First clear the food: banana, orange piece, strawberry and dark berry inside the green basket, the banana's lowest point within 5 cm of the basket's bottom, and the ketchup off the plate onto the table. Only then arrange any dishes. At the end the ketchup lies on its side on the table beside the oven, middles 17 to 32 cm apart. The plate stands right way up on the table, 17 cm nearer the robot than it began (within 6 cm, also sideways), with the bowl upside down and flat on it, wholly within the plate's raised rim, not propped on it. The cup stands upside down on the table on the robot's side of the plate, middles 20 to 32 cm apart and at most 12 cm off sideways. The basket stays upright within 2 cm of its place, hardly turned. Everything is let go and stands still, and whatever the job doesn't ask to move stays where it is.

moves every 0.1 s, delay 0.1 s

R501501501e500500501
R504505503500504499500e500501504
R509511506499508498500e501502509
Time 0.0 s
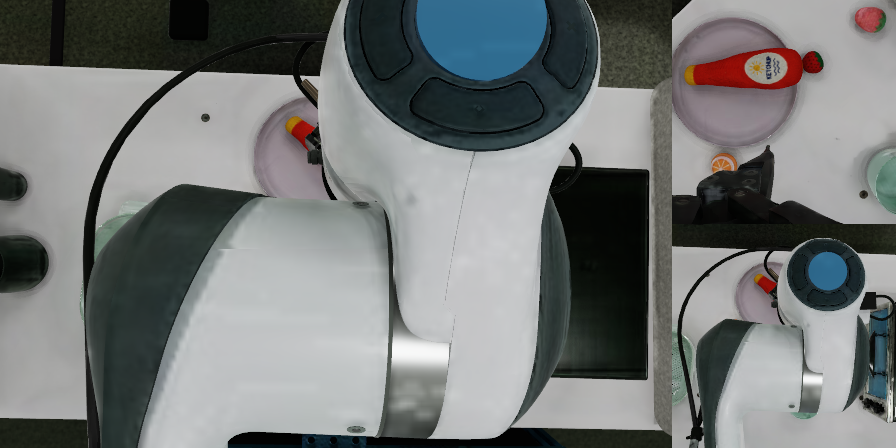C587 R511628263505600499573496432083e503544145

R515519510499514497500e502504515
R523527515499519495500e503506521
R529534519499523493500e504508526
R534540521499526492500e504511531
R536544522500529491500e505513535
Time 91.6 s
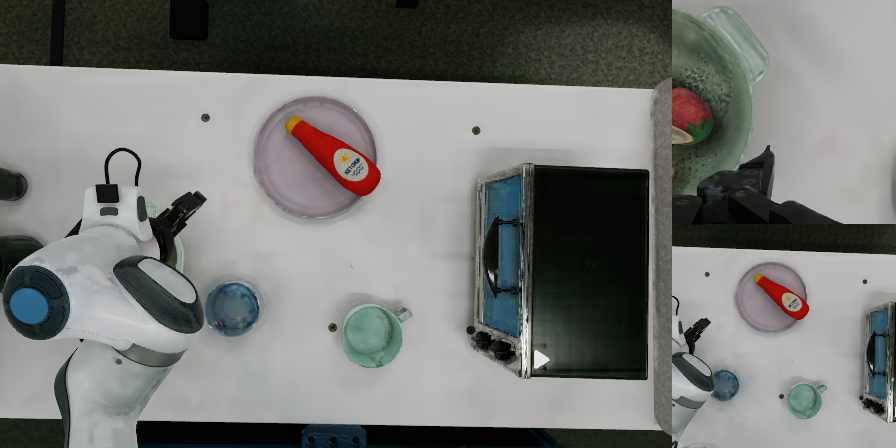C587 R442695267504597525569480570082e492555168

R586516571489500496500e516534546
R586516563488499498500e517534543
R585515555488498500500e518534540
R581514547489497501500e518534537
R574514541490496502500e518534534
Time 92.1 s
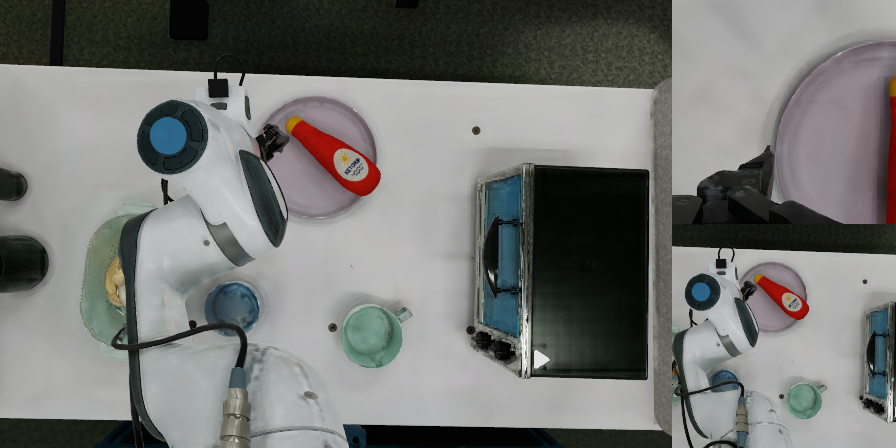C587 R476696287505599510567489573082e499563179

R566514534492496503500e516532531
R557513528493496503500e514531527
R548512523494496502500e512528524
R537511519496497502500e509524520
R524511515497498501500e505521517
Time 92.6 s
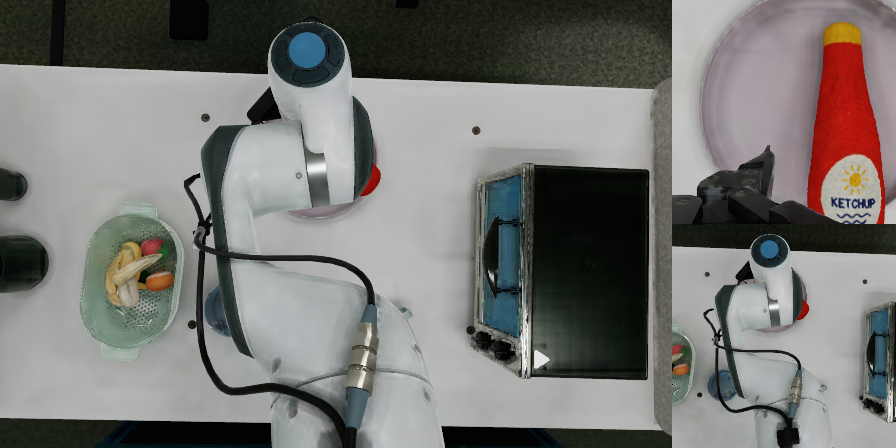C587 R498697294500600501563499577082e506569185

R514511512e501517513
R508511509
R505511508
R505510507
R505510507
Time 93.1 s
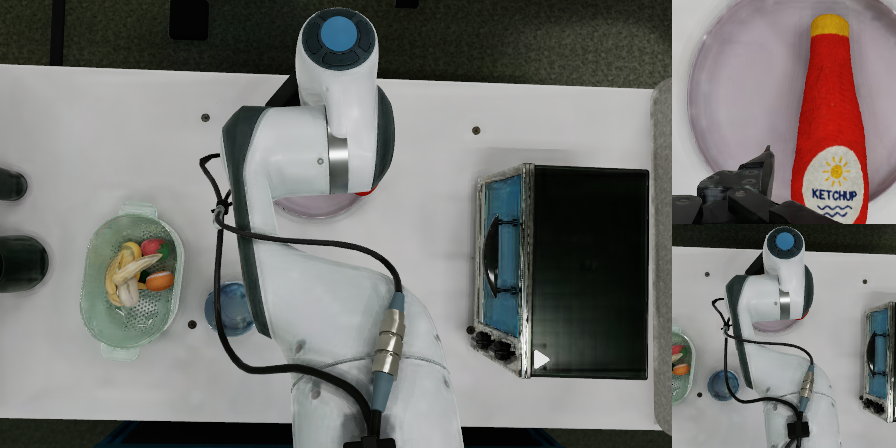C587 R500698295498600500562501578082e507572187

R505509507
R505507506
R503504504
R502501501
R502498500
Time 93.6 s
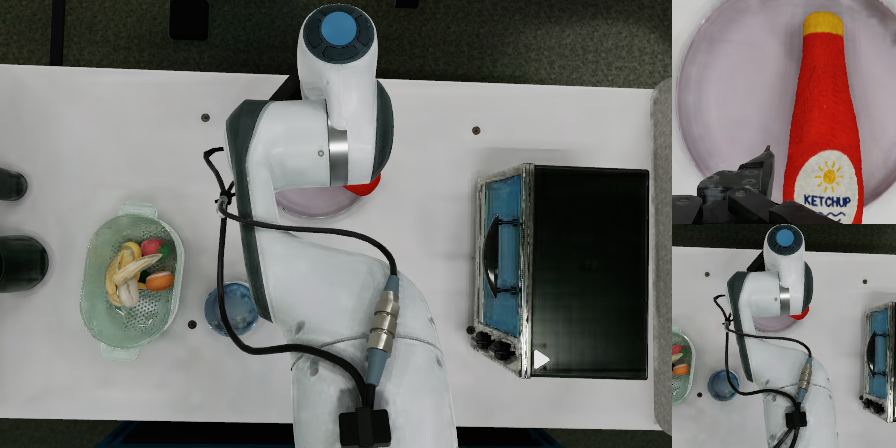C587 R501701297499600499563501578082e506574189

R502497498
R502497498
R502498497
R501498497
R501498497
R501498497
R501498497
R501498497
R500513497
R499529498500499499500
R498535499
R498545504
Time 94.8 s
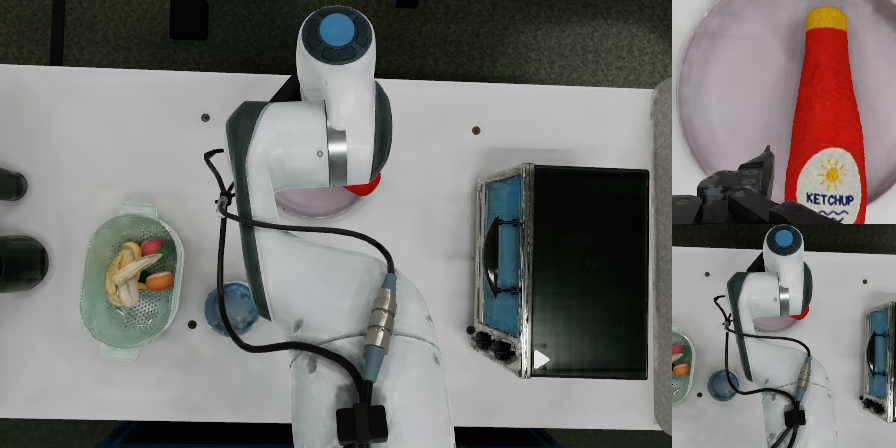C587 R501703295500600498562502578082e506576190

R497549508
R498548509502499500500
R499537510
R499531511
R499525512503500500500
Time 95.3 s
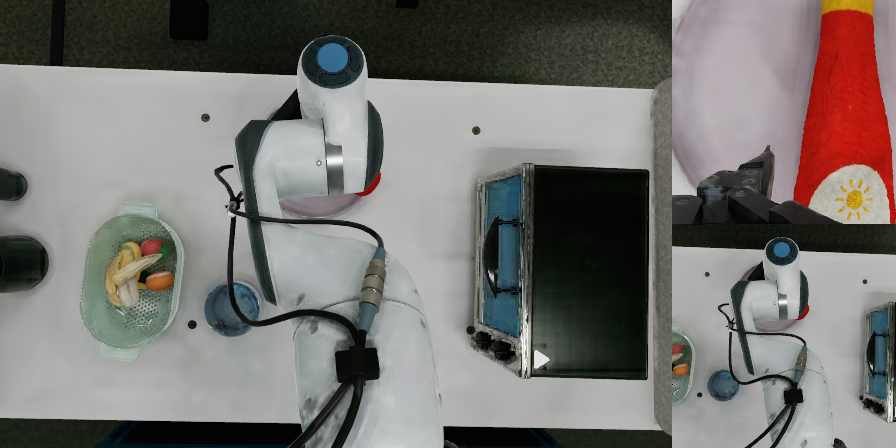C587 R501717294500600497561503579082e506580194

R499523514503500500500
R499522514503500500500
R500521513
R500520514503500500500
R500519514503500500500
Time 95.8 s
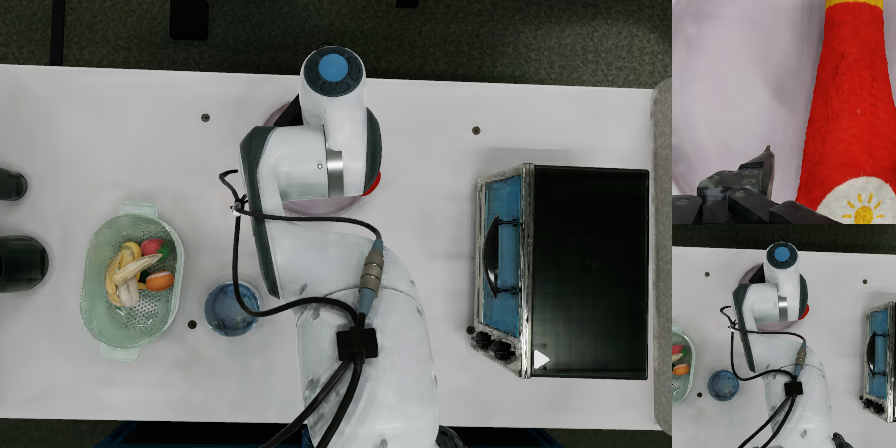C587 R501722294499600497561503579082e507583195

R499519514
R499519513
R499517513
R499514513
R499512513
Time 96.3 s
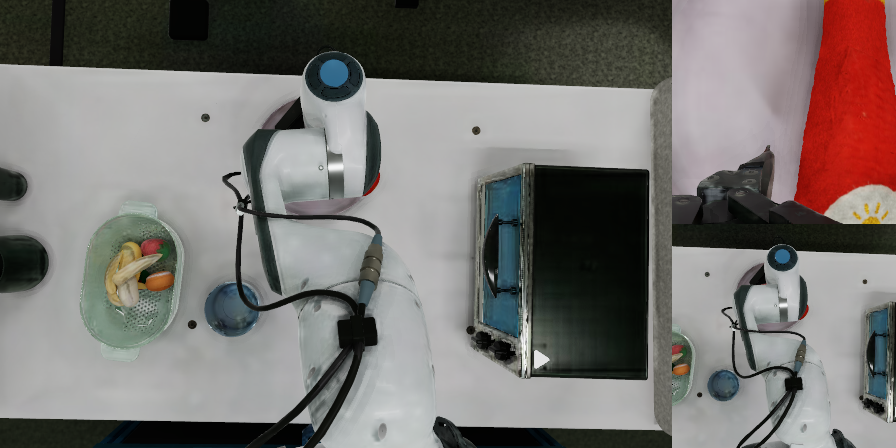C587 R501725294499600497561503579082e507585196

R499510513
R499509513
R499509512
R499509511
R500507507
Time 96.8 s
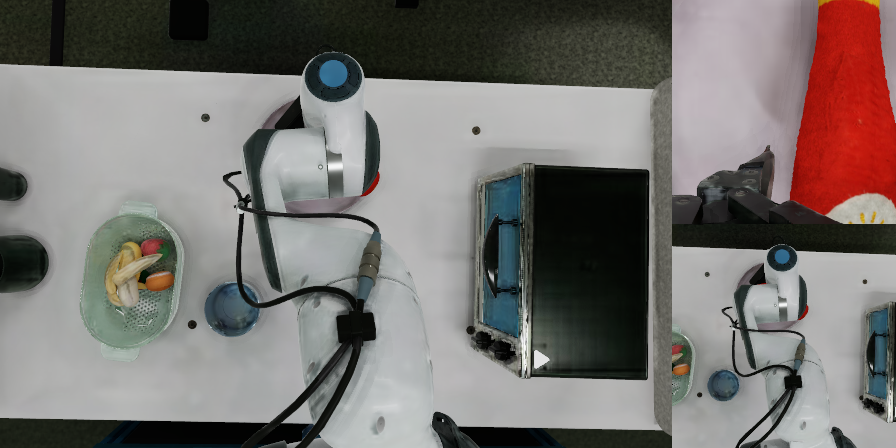C587 R501726296499600499561501579082e507586197

R500504504
R500501502
R500498500
R500497499
R500497498
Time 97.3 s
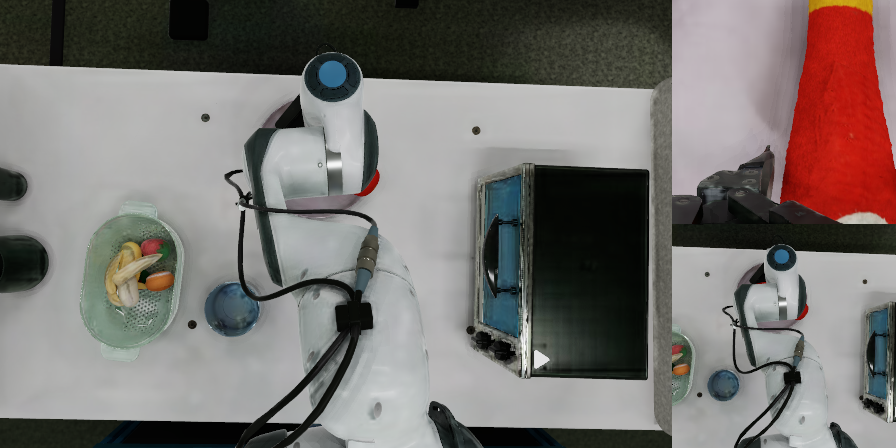C587 R501728298499600500561500579082e506588198

R500498497
R500498497
R500498497
R500498497
R500498497
R500498497
R500498497500500499460
R500498497500500499460
R500498497500501500460
R501499497499501500460
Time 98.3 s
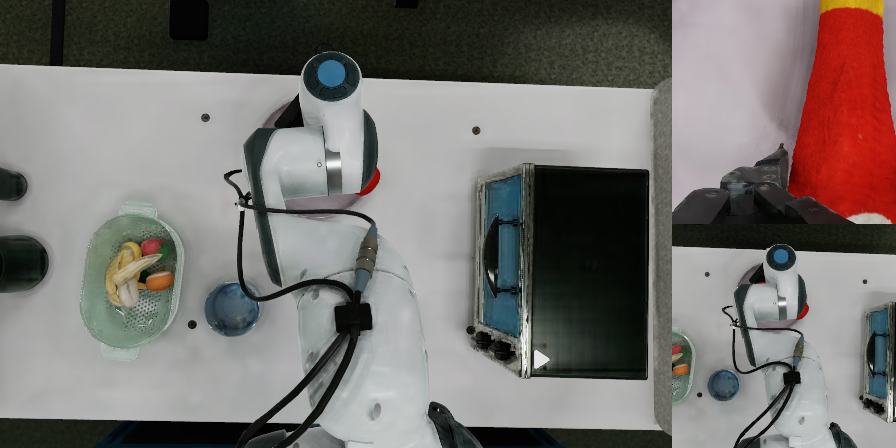C587 R500727298500600500561500579056e506588198

R501501496499501500460
R501501498499501500460
R501501498499500500460
R501501498
R501501498
R501501498
R500501498
R500501498
R500501498
hold
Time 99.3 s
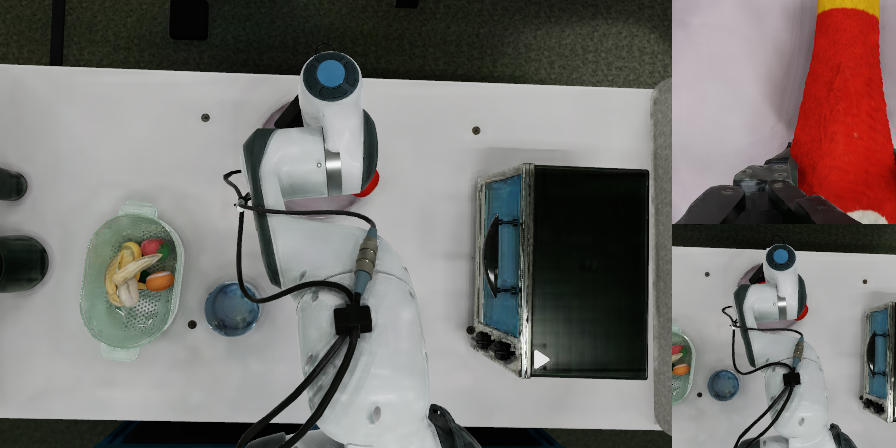C587 R501727297500600500561500579055e506587197

hold
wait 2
R503480497500502500490
R506459495500504500490
R516451487501511500490
R524447480502517501490
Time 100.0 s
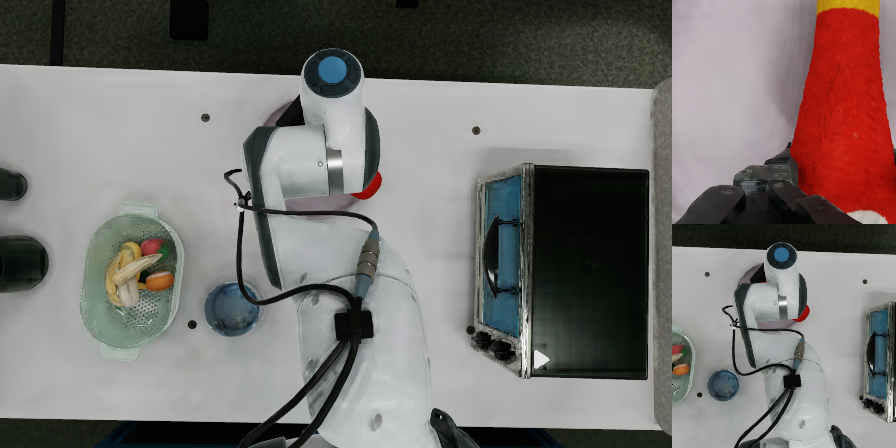C587 R503722296501600498563501577055e507584195

R530460471502522502490
R533474466502525502490
R522487474502519502490
R519493478503519502490
R519496481504520503490
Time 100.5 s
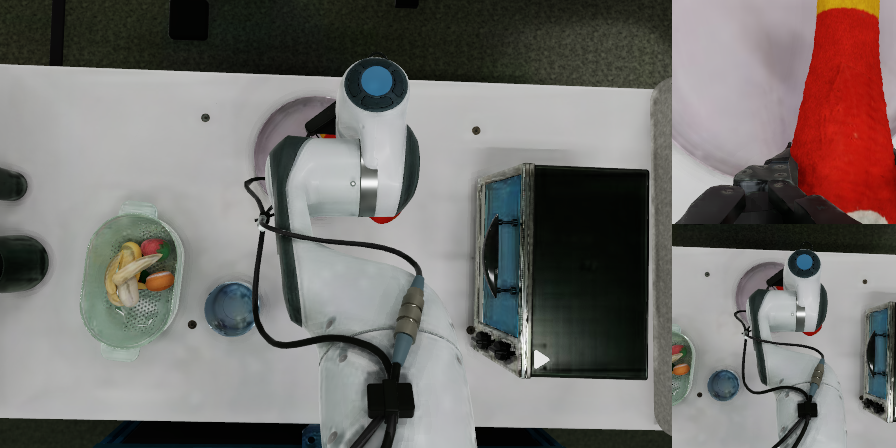C587 R516713284502600496581501559055e509573188

R512496489505516503490
R518494487505517502490
R522492485505520502490
R516491490505516502490
R520491488506518501490
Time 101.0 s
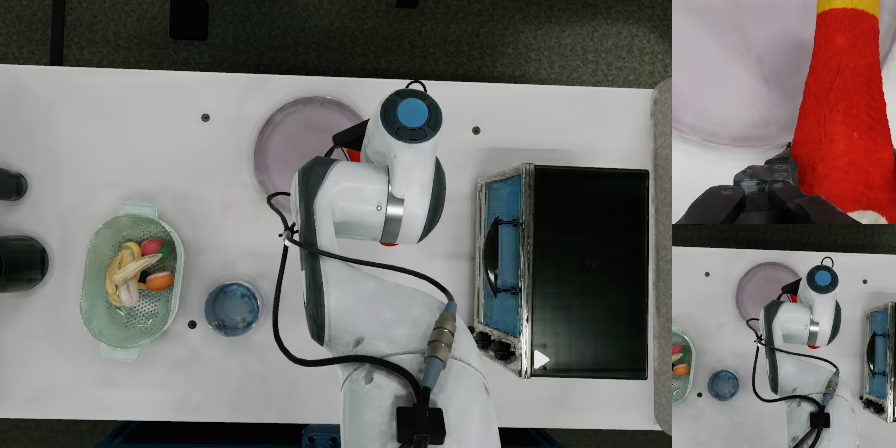C587 R525714275501600495592501540055e511568184

R522491485506520501490
R516491491506516501490
R519492487505518501490
R523492486505520501490
R517492492505516501490
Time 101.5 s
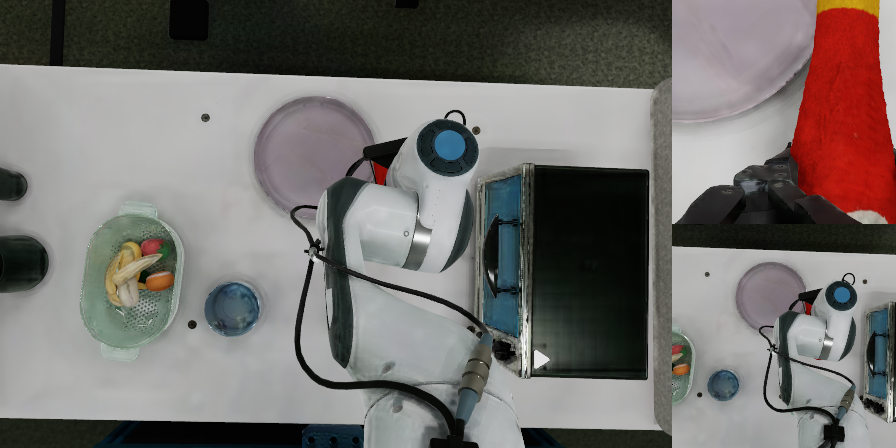C587 R534714267501600495598500520055e513565181

R519502491506516501490
R517509493506516501490
R516514494506515501490
R511518498505511501490
R507519505505508501490
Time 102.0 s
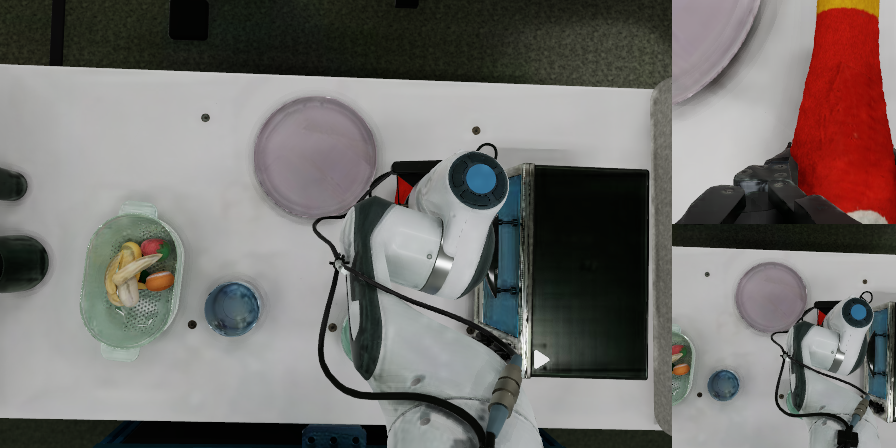C587 R541718259500600495600500503055e515564179

R503519511505505501490
R501519515505504500490
R501517516505503500490
R501514517505503500490
R501512517505503500490
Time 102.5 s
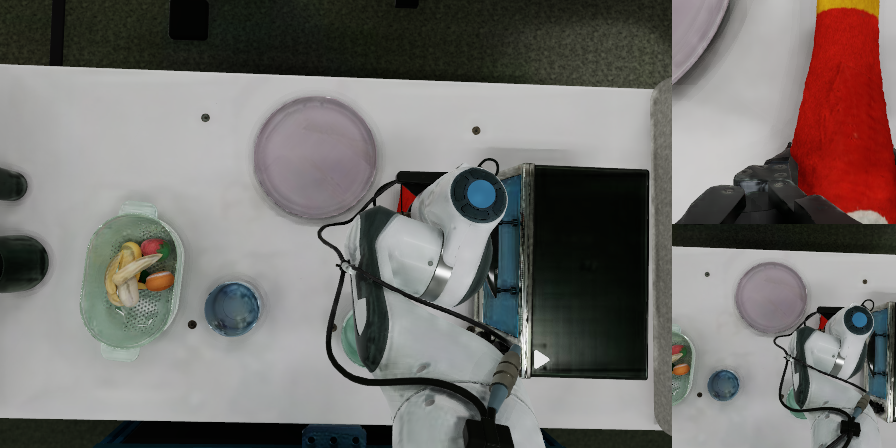C587 R542725257500600495600500499055e516566181

R501510518505503501490
R501510518505503501490
R502509519505502501490
R502507519506502500490
R502505520505502500490
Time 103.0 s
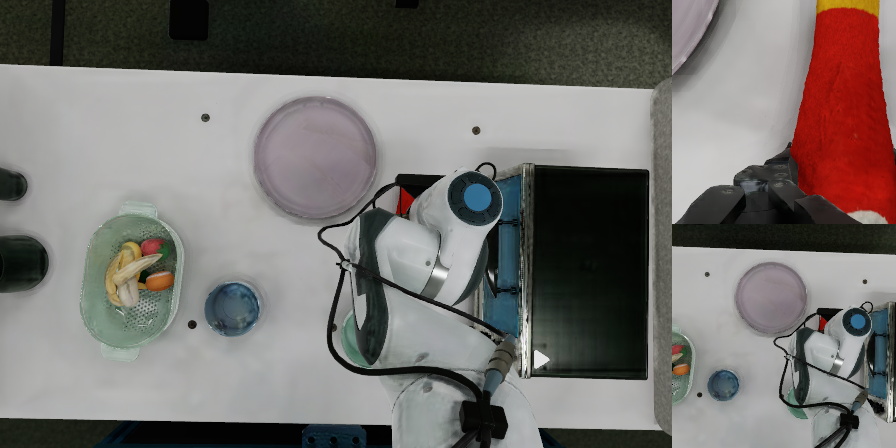C587 R542727256500600495600500498055e516567182

R501505519505502501490
R501504518505502501490
R501504518505502501490
R501504518505501501490
R500504516504501501490
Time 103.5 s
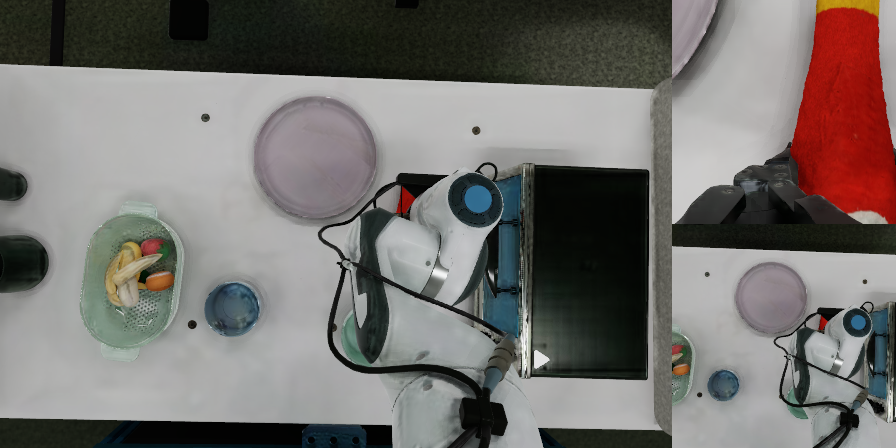C587 R543728258500600498600500497055e517568183

R500502512
R500501508
R500500503
hold
hold
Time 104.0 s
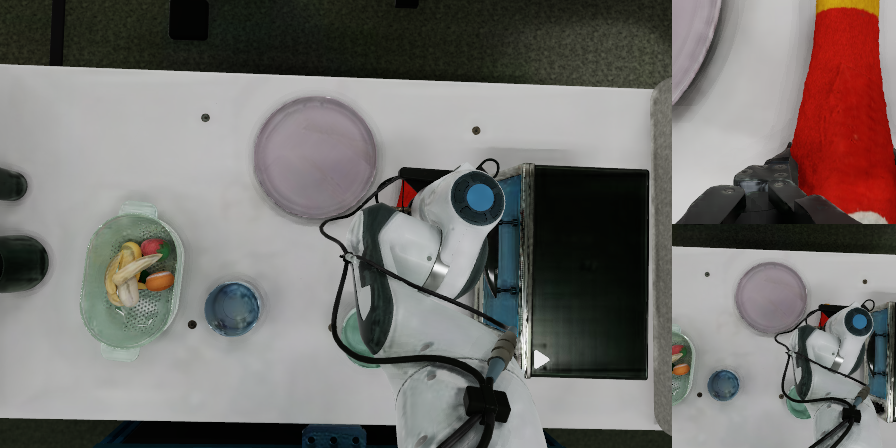C587 R543729261500600500600500495055e518569184

R499499499
R499499499
R499499499
R500499498
R500499498
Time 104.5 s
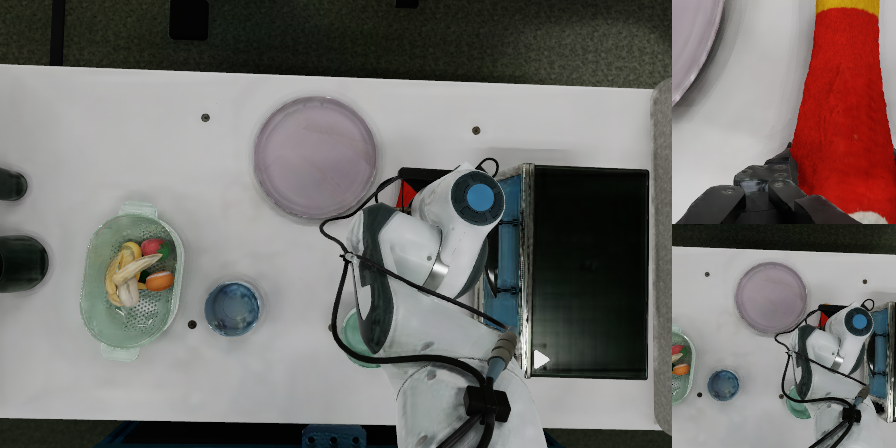C587 R543729261499600500600501496055e518569184

R500499498
R500499498
R500499498
R500499498500500499527
R500499498500500499527
R500499498500500499527
R500499499500500499521
R500498499500500499510
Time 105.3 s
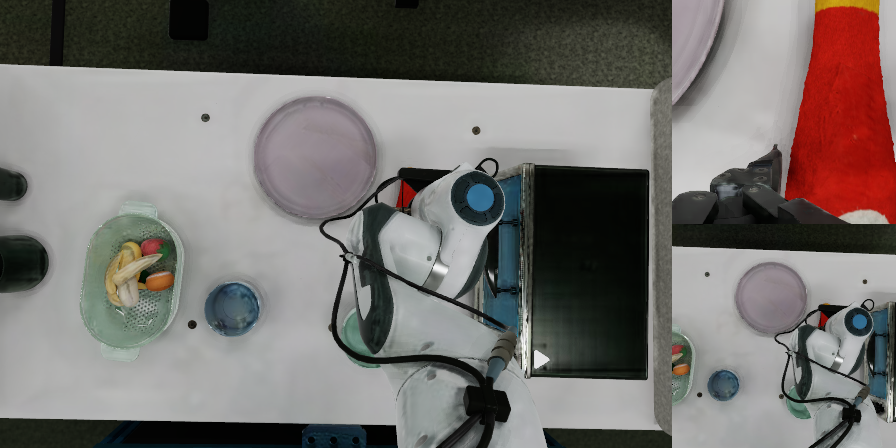C587 R543729261499600500600501496083e518569184

hold
hold
R500498499
R501498499
R501498499
R501498499
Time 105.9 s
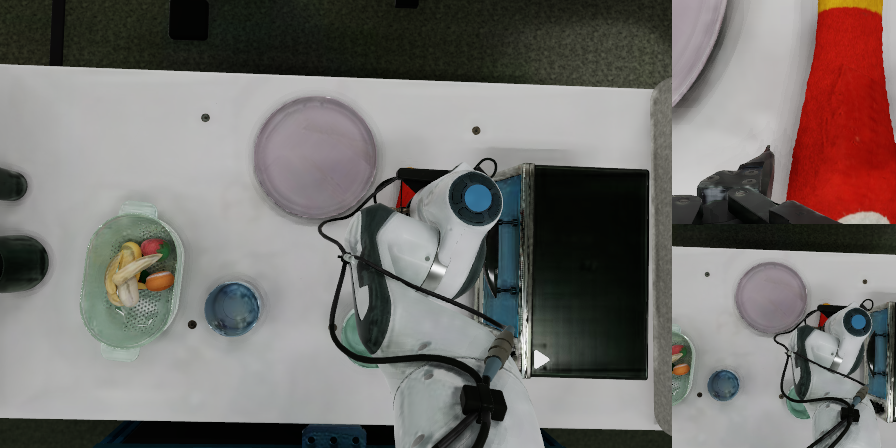C587 R543729261500600500600500497082e517569184

R501498499
hold
hold
R500477499
R499455499
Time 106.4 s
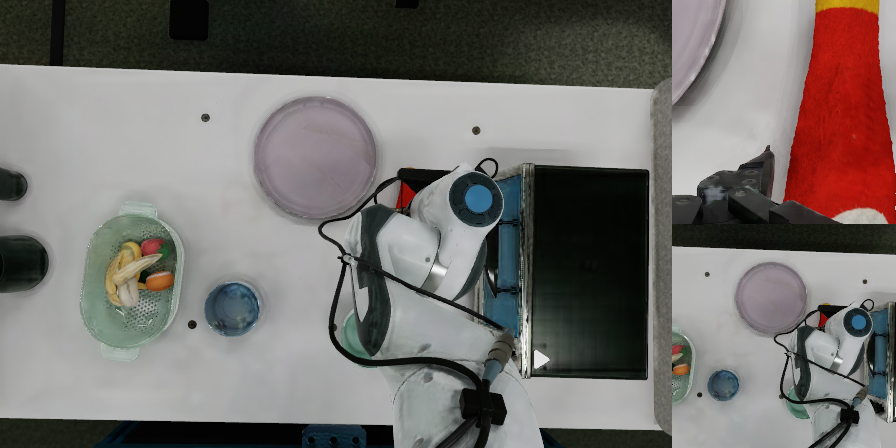C587 R543728261500600501600500497082e516567182

R493437498500506501500
R487427495499510502500
R478443493500517502500
R472464492500521503500
R468487491500524503500
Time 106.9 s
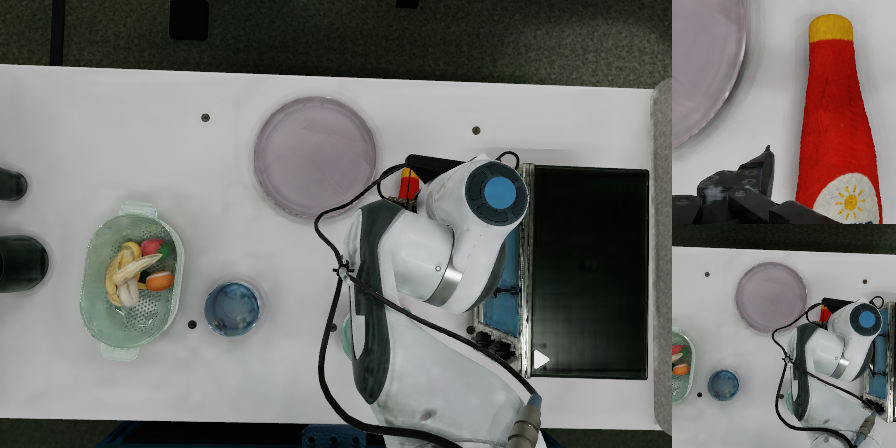C587 R539706263500600503598501482082e513558173

R467502492500526504500
R468507496501526504500
R470507500503527504500
R471504502503527504500
R471501502503527504500
